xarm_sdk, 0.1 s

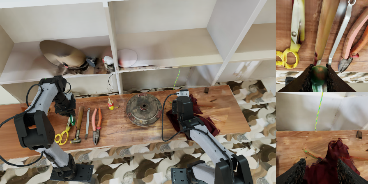R 358 -258 153, 84 -11 -53, -3 -99 16, 48. L 272 338 112, -14 -14 -98, 29 -95 10, 21. Camera -128 -43 963, 55 2 -83, 4 -100 -1
right.set_servo_cartesian([358.0, -258.4, 153.0, 163.2, -56.4, 12.3])
right.set_gripper_position(433)
left.set_servo_cartesian([272.1, 338.3, 112.1, 174.4, 10.0, 15.7])
left.set_gripper_position(186)

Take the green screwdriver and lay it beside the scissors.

right.set_servo_cartesian([407.1, -296.5, 139.2, 170.4, -57.9, 5.5])
right.set_gripper_position(445)
left.set_servo_cartesian([267.7, 411.8, 105.9, 177.3, 15.0, 9.2])
left.set_gripper_position(0)
